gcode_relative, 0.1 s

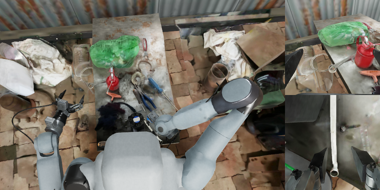R 224 -115 55, 8 6 -99, 63 -78 1, 38. L 417 319 229, 92 -28 -27, -30 -95 -2, 101. Camera 8 -21 1276, 34 -2 -94, -3 -100 0

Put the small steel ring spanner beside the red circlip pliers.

T1 G91 G1 X0.2 Y-1.1 Z-2.6 A-0.1 B0.0 C-0.6 S39.0
